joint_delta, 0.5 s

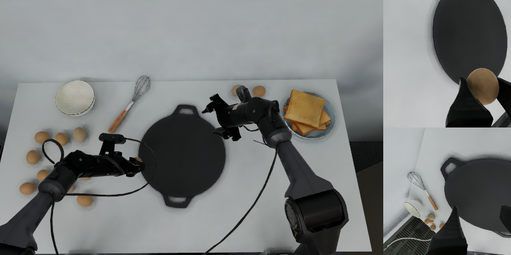R joints 13 107 -83 33 51 50, 413 -104 154, 24 51 -83, -73 -47 -50, 63. L joints -11 89 -46 -48 40 34, 291 130 106, 20 -52 -83, -27 -85 46, 41. Camera 67 -48 985, 36 1 -93, -2 -100 -1

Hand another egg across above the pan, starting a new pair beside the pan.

R579568481687614685505 L421597443186445484495
